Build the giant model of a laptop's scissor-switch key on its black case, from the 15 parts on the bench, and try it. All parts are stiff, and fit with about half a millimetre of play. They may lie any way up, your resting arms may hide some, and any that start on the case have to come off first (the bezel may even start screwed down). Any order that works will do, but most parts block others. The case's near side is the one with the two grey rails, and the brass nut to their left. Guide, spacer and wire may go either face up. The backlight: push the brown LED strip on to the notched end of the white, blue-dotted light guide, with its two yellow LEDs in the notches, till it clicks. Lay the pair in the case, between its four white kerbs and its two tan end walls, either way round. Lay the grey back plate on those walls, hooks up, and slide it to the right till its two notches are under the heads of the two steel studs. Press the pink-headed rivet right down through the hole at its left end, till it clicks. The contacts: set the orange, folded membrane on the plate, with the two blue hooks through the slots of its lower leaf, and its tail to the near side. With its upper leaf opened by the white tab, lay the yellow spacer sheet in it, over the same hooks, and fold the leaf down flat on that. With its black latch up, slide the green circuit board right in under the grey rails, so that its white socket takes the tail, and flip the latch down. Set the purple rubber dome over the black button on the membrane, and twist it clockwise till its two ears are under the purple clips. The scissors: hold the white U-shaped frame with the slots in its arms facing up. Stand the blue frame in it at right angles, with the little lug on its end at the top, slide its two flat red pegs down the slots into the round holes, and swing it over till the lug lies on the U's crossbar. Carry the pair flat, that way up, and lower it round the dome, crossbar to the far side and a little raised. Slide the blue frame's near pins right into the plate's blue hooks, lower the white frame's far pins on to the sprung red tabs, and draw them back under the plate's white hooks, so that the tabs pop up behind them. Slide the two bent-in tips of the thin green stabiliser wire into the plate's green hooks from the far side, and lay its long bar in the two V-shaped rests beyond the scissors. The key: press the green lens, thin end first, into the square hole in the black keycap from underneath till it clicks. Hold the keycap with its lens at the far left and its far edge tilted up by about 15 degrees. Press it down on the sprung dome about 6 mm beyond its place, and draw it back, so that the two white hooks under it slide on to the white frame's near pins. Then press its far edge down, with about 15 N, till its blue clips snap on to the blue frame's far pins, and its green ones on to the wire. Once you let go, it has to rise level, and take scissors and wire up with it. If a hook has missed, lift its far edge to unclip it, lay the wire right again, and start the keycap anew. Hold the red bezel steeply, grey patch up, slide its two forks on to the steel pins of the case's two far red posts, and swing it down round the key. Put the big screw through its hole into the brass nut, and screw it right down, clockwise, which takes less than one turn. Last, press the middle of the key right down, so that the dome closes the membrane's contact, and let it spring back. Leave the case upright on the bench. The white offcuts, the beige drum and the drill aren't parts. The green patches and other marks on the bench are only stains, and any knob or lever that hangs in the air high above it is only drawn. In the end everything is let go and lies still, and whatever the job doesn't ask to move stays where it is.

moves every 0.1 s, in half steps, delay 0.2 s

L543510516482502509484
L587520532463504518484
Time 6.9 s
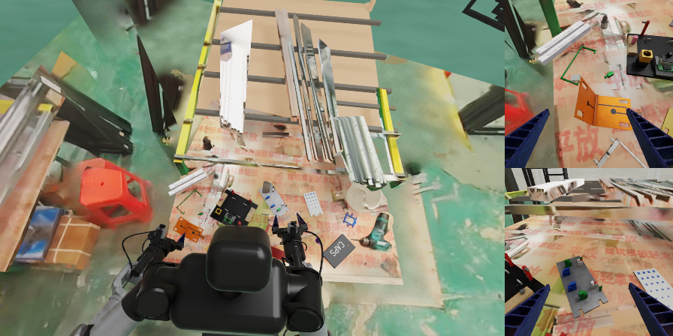C565 R546811337490526596600501510104e557762209 L410814318525559577595500469103e381733214

L620506552461508520461
L626508552457508522468e532658664
L631510555453510522465e551654717
L637510559451512524479e582630752
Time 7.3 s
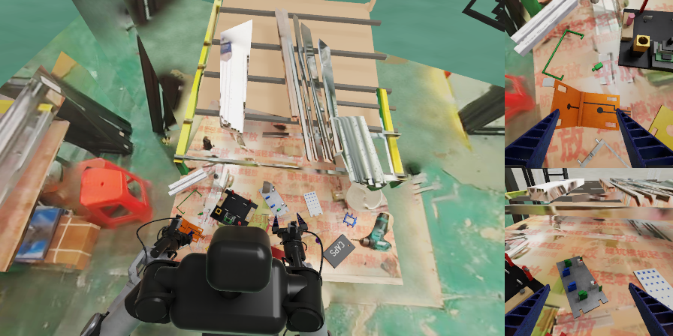C565 R546811337490526596600501510104e557762209 L423820322518578560595503467068e386749225

L637510559449512526474e611590766
L635508559451514524482e630542751
L625510556455514520491e634494709
L608516547455510520500
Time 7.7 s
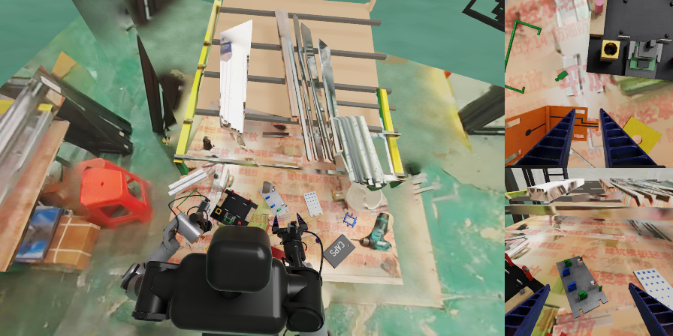C565 R546811337490526596600501510104e557762209 L447824330508595529592504461030e401769265

L598520543455508518500
L600518543455508518500
L555512525473502511500e590432575
L518504509488500505500e532462536
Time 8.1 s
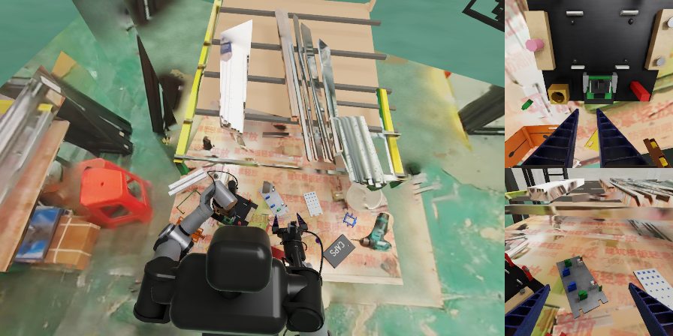C565 R546811337490526596600501510104e557762209 L471827340497600496588501453025e428764298

L494502504
hold
hold
hold
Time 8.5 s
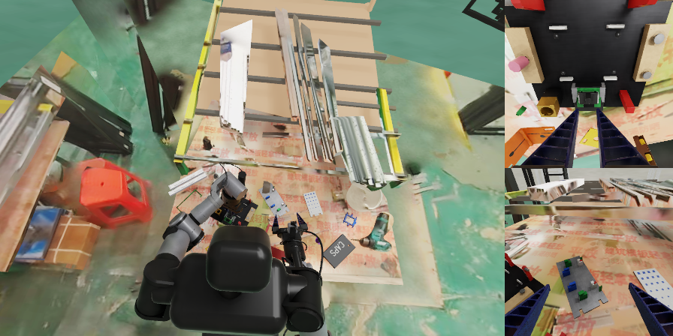C565 R546811337490526596600501510104e557762209 L476828342494599488588499452025e438756306

L500518498
L500536496
L498536494
L496526496e490492509
L498512500500500502475e485486515
